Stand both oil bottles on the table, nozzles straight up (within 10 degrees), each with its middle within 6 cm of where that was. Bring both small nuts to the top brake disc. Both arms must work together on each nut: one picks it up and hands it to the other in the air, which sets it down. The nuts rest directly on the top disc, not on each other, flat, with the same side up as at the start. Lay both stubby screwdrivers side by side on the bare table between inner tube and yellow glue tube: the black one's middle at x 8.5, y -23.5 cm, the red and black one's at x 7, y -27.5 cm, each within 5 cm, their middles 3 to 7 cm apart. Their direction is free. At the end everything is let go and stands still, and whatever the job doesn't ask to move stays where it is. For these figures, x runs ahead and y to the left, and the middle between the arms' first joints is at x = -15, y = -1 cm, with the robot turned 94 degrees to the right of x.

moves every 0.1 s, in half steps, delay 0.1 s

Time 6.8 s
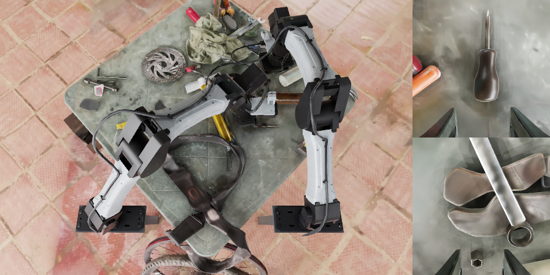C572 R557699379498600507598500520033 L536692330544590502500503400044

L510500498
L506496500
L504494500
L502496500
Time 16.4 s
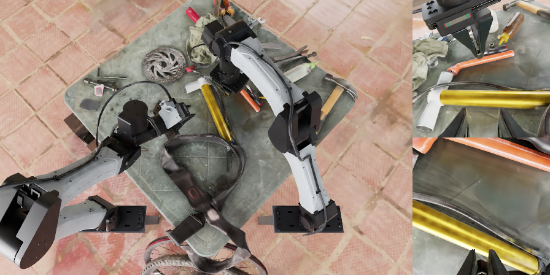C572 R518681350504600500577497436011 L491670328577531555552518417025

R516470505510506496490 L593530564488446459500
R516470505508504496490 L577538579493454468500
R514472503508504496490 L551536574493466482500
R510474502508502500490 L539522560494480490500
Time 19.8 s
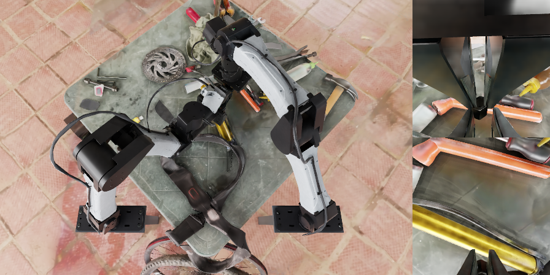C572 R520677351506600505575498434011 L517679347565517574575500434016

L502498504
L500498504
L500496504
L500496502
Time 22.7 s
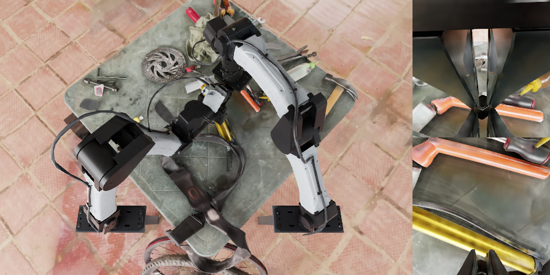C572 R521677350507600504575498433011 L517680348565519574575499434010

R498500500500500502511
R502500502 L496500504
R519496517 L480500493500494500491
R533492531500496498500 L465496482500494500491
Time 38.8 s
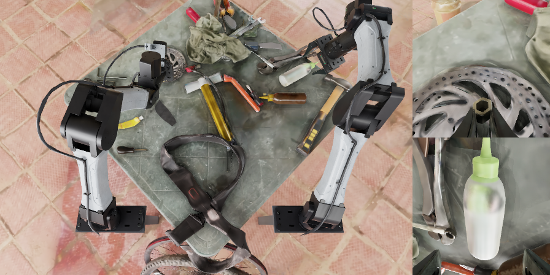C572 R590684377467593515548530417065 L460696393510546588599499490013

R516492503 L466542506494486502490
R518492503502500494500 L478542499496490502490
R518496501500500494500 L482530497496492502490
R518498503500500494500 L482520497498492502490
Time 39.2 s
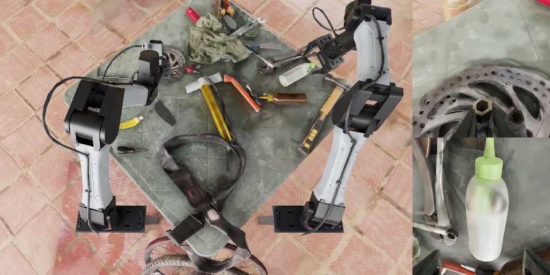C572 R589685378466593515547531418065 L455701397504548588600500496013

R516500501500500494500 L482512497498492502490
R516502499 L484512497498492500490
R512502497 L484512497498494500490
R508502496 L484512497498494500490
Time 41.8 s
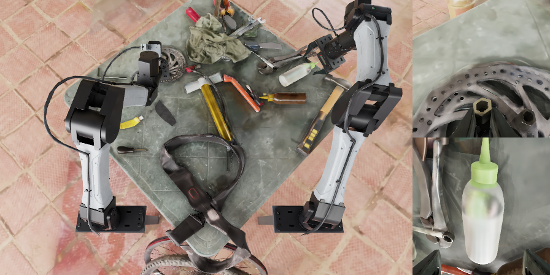C572 R590687378468594514549529418065 L453702397501548588600500499019

R481566513502506500500 L500490500
R479544515504506500495 L502466500
R479524511502504500495 L502446496
R477506513 L481418481498502500500
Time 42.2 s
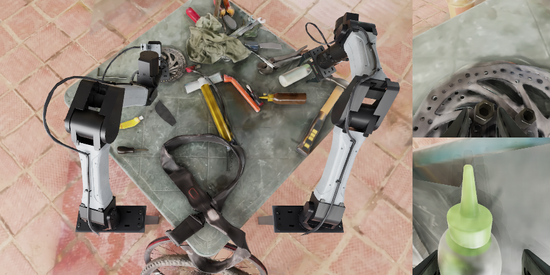C572 R591700379468594513547528416063 L453702397501548588600500499023

R475508515 L463392468500506498500
R475508513 L430378453500512496507
R478508509 L414366450504518494507
R478508507 L410362446506524494509
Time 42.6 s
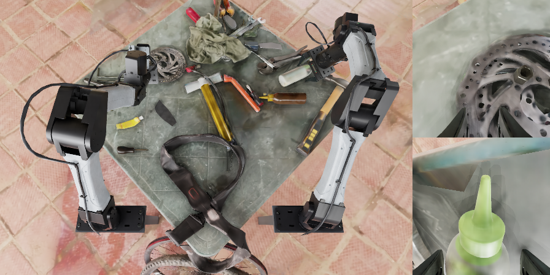C572 R591701380468594515545529416061 L441699387497561579600502502028

R478508507 L416368444506530496505
R478508507 L423376440504534498507
R478508507 L422380442506536498505
R478508507502498498460 L428382447508536500507
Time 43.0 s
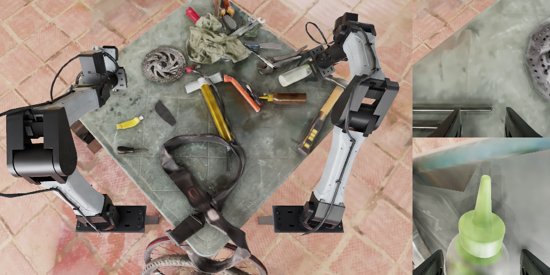C572 R590701380468594515545529416061 L419690374502569572600499498037

R480510503500498500460 L434384451512536501505
R486504497498498500460 L459392472516534503500
R494504496498500500460 L476390493522532503500
R496482496500500496460 L499392516528528505500
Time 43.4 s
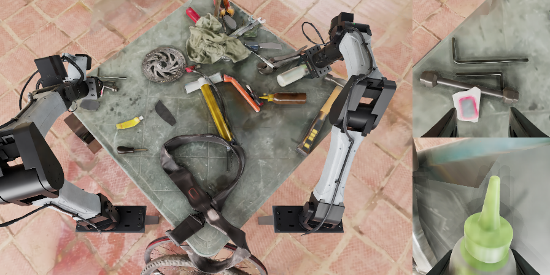C572 R588701381469594516546530417042 L404686361509577564600495491043

R496462496502500490490 L511398527530522505500
R498428498513498473490 L517404531530518505500
R502396502524498455490 L515408529528514505500
R510380508537496440490 L513410529526512505500
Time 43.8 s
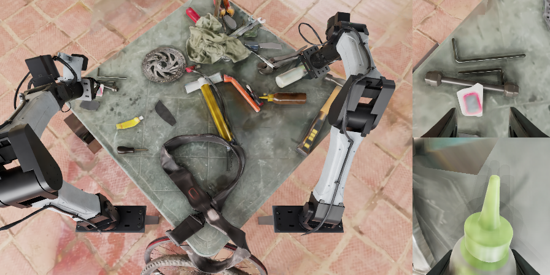C572 R586700380474595516549527417042 L403684360513576564599495486043

R517376513543498434490 L511410529526510505500
R526392507543498430490 L511422523522510503500
R530412503539498430490 L511452513514506503500
R532426497537496428490 L508484506506504500500
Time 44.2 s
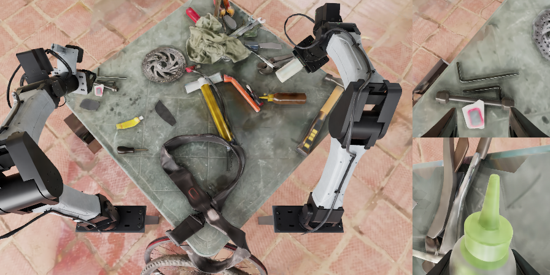C572 R584687383503593537562527426042 L404674363514569571598499482043

R532430497537496428490
R532430495539494428490
R532430497541492428490
R532438493539490428490
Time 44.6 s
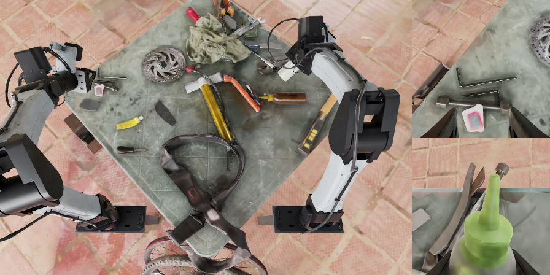C572 R584683384529577558574521436042 L404673363515568572598499481043

R530444491537490428490 L500504500
R527454487533488429490 L500506500
R523462487531488429490 L500506498
R521474489529486433490 L500506498
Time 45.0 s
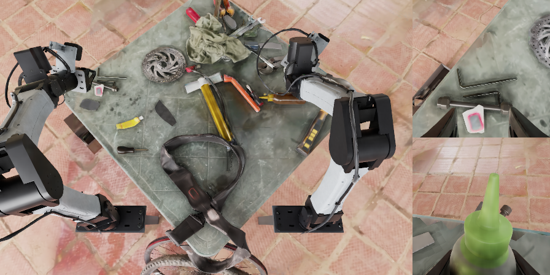C572 R584679385543545578584512447042 L404672364515568572598499481043

R516490493525486437490 L500506498
R514532493504492452490 L500506498
R512564495488496465490 L500506498
R510540498489500479490 L500506498
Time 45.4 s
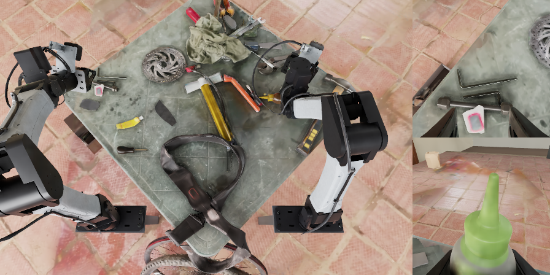C572 R585678384545518587589499454042 L404672364515568572598499481043

R510508502496500490490 L500506498
R510502502496502494490 L500506498
R510502502 L500506498
R510502502 L500506498
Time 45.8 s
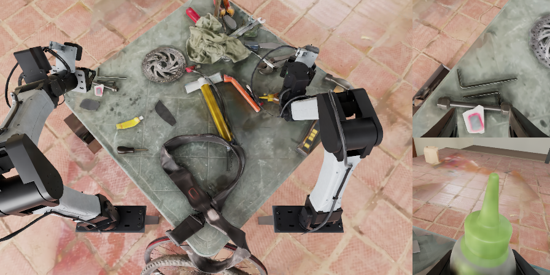C572 R585680384545518587589493455042 L404672364515568572598499481043

R510502502 L500506498
R510502502 L500506498
R508502502 L500506498
R506502502 L500506498
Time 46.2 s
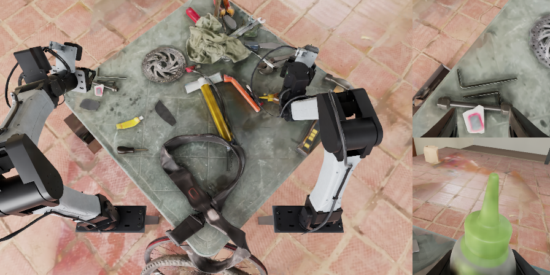C572 R585680384545518587589492455042 L404672364515568572598499481043

R504502502 L500506498
R504502502 L500504498
R504502502
hold
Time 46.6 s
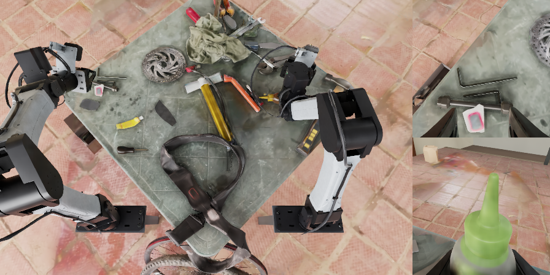C572 R585680384546518587589492455042 L404673363514568572598499481043

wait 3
R498502502498500496490
R494504502496500490490
R490506502495500488490
R488510501495500488490
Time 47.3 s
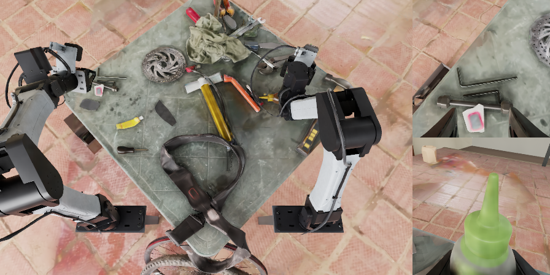C572 R585680385547517587588490454042 L404673363514568572598499481043

R490510500496500492490
R492510498496500494490
R492508496
R494508496
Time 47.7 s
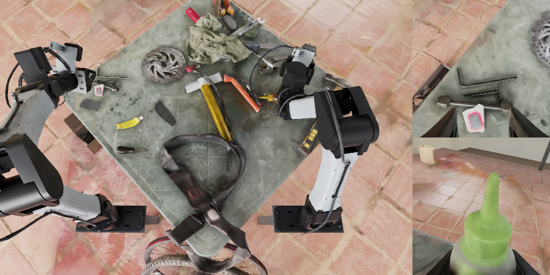C572 R585681385548515586588486454042 L404673363514568572598499481043

R492510496496498498509
R494510496
R494510496496500498514
R494510496
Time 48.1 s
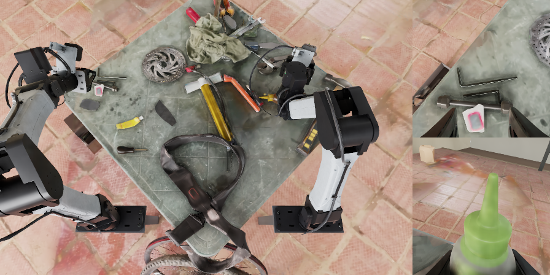C572 R585681385548516586588485454045 L404673363514568572598499481043

R494504498498498500496
R494484500504498500489
R494480500506498502495
R494482502
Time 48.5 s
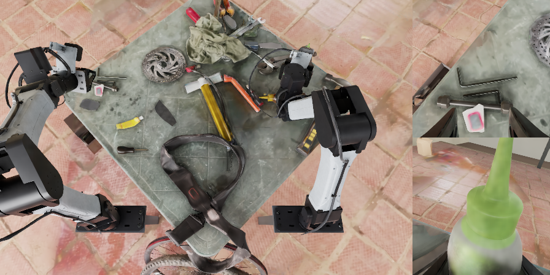C572 R585684384549518585587483454046 L404673363514568572598499481043

R496480502
R496480502
R498480502506498502505
R498480502504498502505
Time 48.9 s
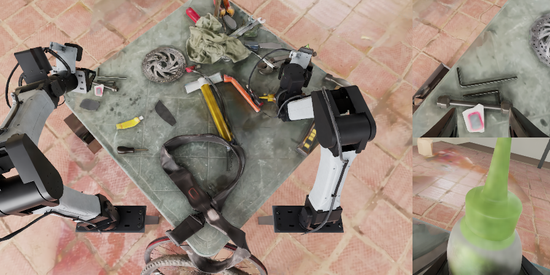C572 R584684384548518586587482454046 L404673363514568572598499481043

R498480502504498502509
R498484502504500500506
R500492502502500500516
R500498502500500500514
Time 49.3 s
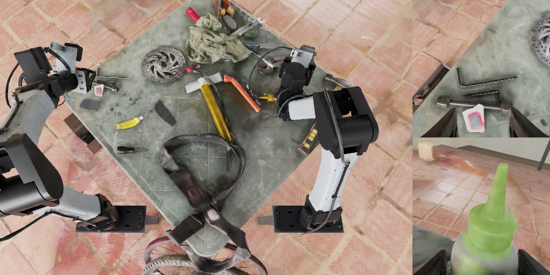C572 R584682384548517586587484454059 L404673363514568572598499481043

R496480496496500504514
R493460488490500506507
R487412479481500515513
R483376475473500523510
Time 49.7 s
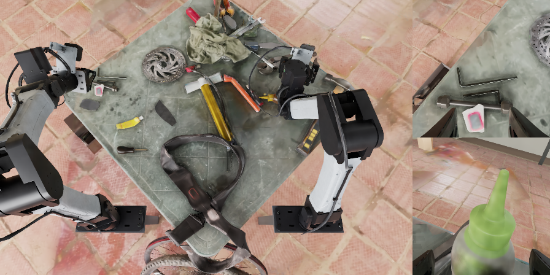C572 R584680382548526584588480456078 L404673363514568572598499481043

R483350487469498531505
R480332503466496535500
R478378503465482524500
R476430501463466512500
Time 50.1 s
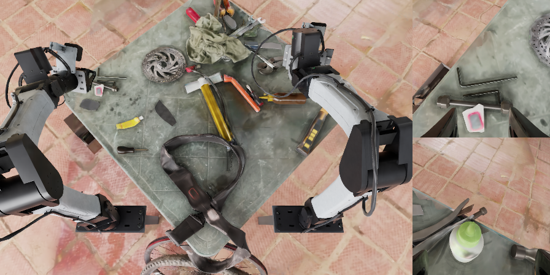C572 R581661376542556571591475466085 L404673363514568572598499481043

R480488491458452498500
R482514489455442486500
R482524489453434480494
R482526489453430476494
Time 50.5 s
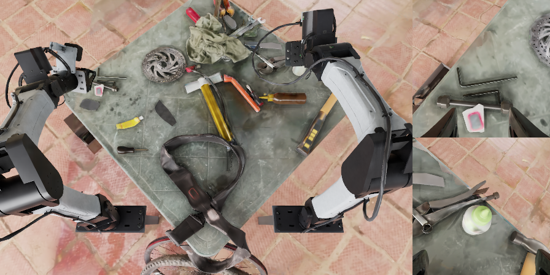C572 R576658372527573563595471493083 L404673363514568572598499481043

R484534491453428474494
R484544489451426474500
R487548487449426474495
R489546487449426474500
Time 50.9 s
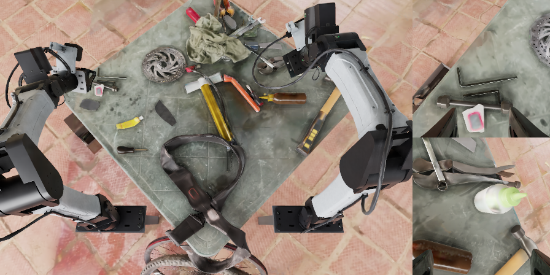C572 R572662366517586549587464535076 L404673363514568572598499481043

R488544489451426474500
R488544489453426474500
R487546487453426474495
R485546485451426474495
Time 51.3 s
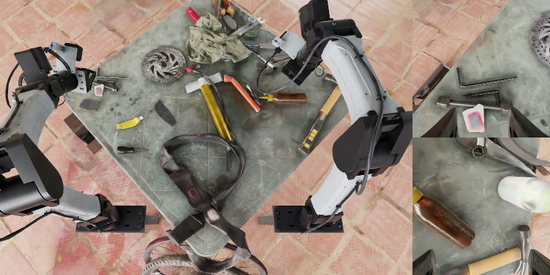C572 R570667361514595528564469571072 L404673363514568572598499481043

R479546485451424476495
R479546485451424474500
R487560485453428474500
R495570488455432474500
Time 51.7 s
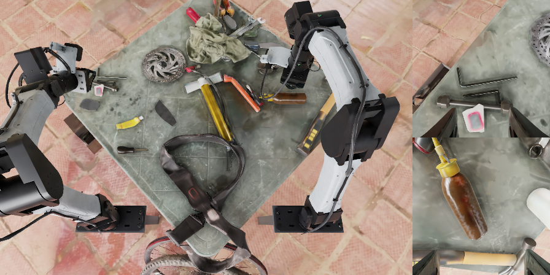C572 R566672356518598509531486594067 L404673363514568572598499481043

R504576494467452481500
R512574503479470487500
R514554499486484491500
R512544497488490493500
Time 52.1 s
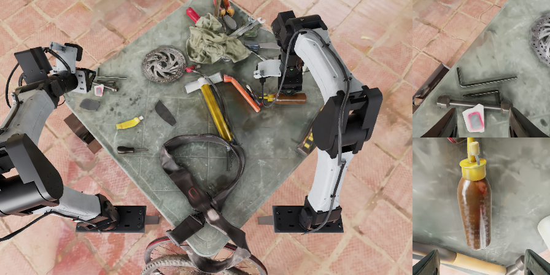C572 R565680354524597501508497600067 L404673363514568572598499481043

R512534497488494493500
R510530498490496494500
R510528498490496496500
R510530498490496496500
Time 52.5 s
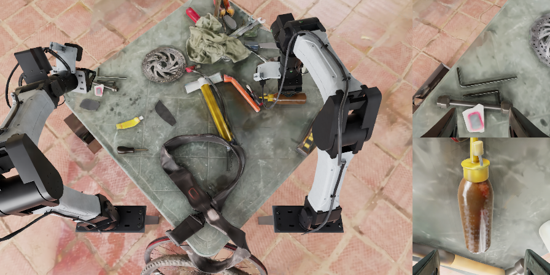C572 R565682354525597501506498600067 L404673363514568572598499481043

R508526498490498496500
R506518498494498498500
R504506500
hold
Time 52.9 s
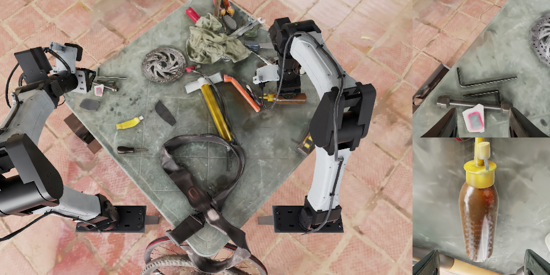C572 R566686354526596497504502600067 L404673363514568572598499481043

hold
R504516498
R508534496500504500500
R514558493500504500493
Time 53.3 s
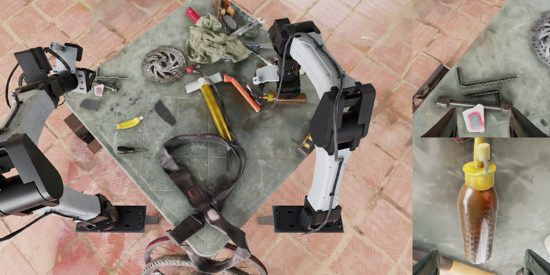C572 R566686354526596498504502600067 L404673363514568572598499481043

R518568493500506500493
R520560491498506500495
R518546493
R514536497
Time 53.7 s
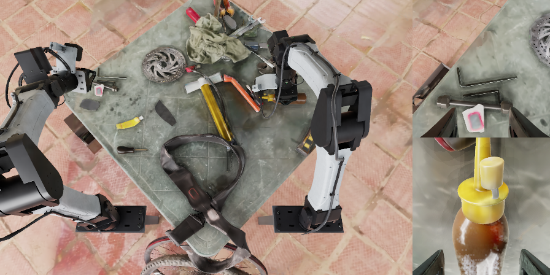C572 R567697353526597498505501600059 L404673363514568572598499481043

R512534497
R510524496
R508514496
R508508498
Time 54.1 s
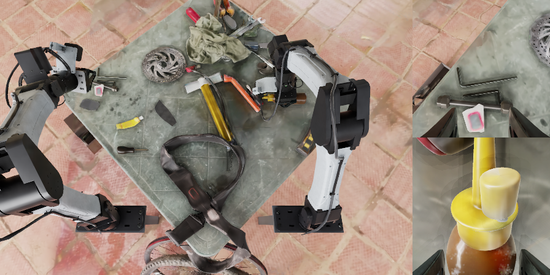C572 R568701353526596497505501600059 L404673363514568572598499481043

R508508498
R508508498
R508508498
R506506498500502500460
R502504500500500500460
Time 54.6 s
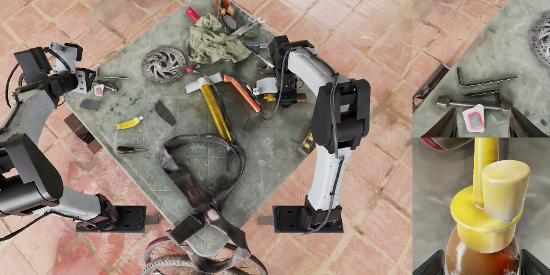C572 R569702353526596497506502600050 L404673363514568572598499481043

R500504498500500500460
R500504498500500500460
R500484498500500504460
R500462498500500510490
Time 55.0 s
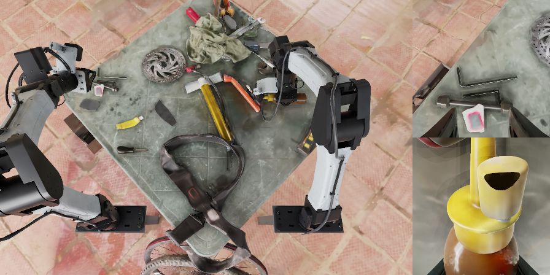C572 R569702353526596497506501600041 L404673363514568572598499481043

R496432500503502528490
R494400508508502548490
R485386521517504565490
R475378527523504575490
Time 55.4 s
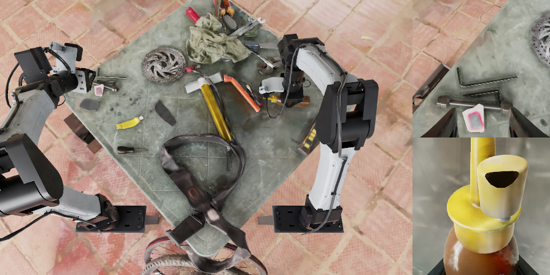C572 R571699350515598490509508599041 L404673363514568572598499481043

R465388526526504581490
R459400522524502583490
R457410518524504585490
R457412518526504585490
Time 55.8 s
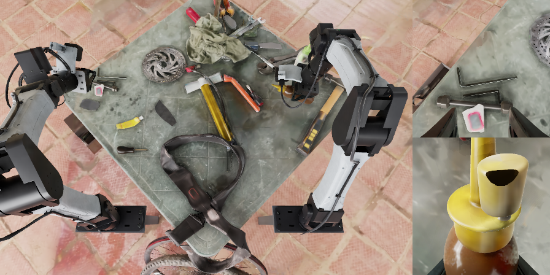C572 R572690352479598495513508599041 L404673363514568572598499481043

R457414518530508585490
R457418514530508583490
R460424510530510583490
R461426512532512584490
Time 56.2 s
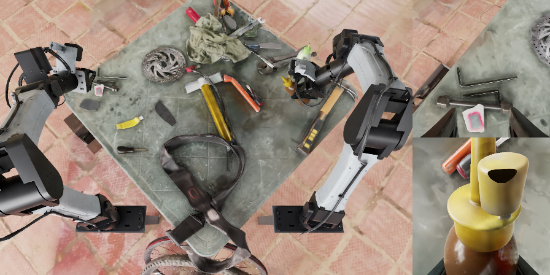C572 R571686352445583504518507598041 L404673363514568572598499481043

R463430512532516584490
R467430513534516584490
R469438513532516580490
R473446513533516576490
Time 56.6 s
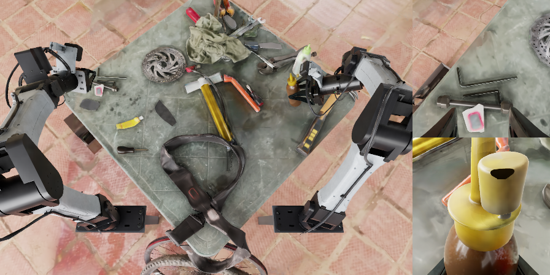C572 R570686353420558518526505597041 L404673363514568572598499481043

R477464511523512557490
R480478505514508543490
R486478505507504528490
R490474504501502522490
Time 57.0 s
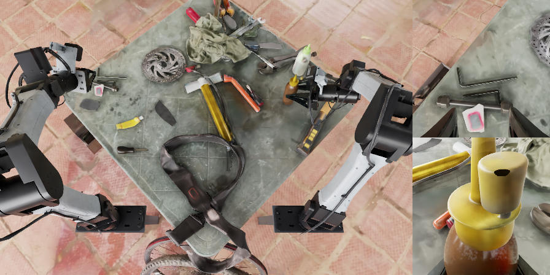C572 R568686353412537529530499595041 L404673363514568572598499481043

R492468506501502518490
R494468508503502514490
R494468508503502514490
R494470506503502514490
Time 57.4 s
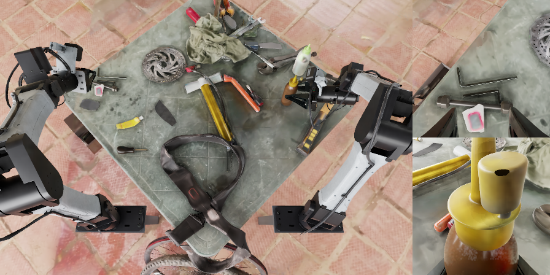C572 R568687353411535529531500595041 L404673363514568572598499481043

R496472506503502512490
R498478506504500508490
R498484504
R500488506
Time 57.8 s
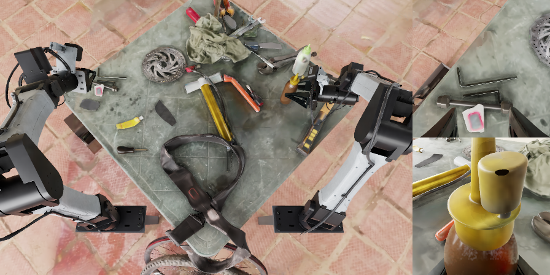C572 R567684354409530530532502595041 L404673363514568572598499481043

R502492506
R502492506
R502494504
hold
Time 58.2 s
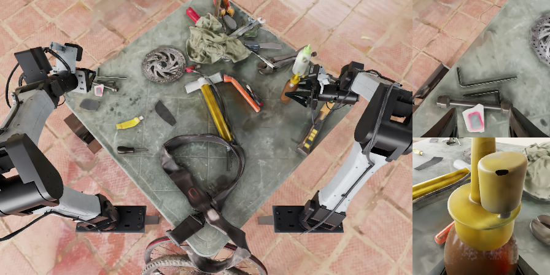C572 R567683354409529530532501595041 L404673363514568572598499481043

hold
hold
hold
R500508500
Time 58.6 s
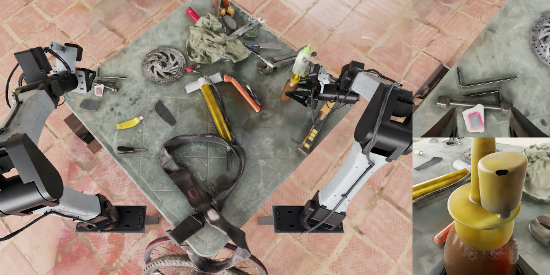C572 R567683354409529530532501595041 L404673363514568572598499481043

R500514500
R500522500
R500528498
R500534496
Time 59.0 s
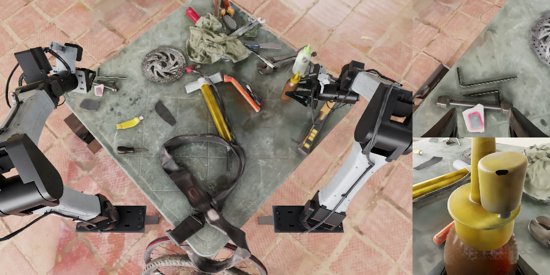C572 R567683354409529530531500595041 L404673363514568572598499481043

R498540494
R498538494494500500490
R496532490492500502490
R496530490492500502490
